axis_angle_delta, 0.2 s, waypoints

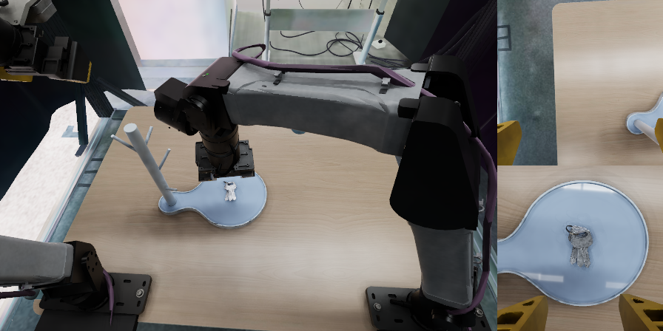R 217 66 113, 19 2 -98, 15 -99 1, 50. L 277 351 305, 46 -1 -89, -1 -100 0, 94. Camera -79 -3 554, 59 5 -81, 5 -100 -2

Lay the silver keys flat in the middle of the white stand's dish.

right position: 0.0 0.0 -0.1; rotation: -0.71 0.63 0.30 0.3; gripper: 5.0
left position: 0.0 0.0 0.0
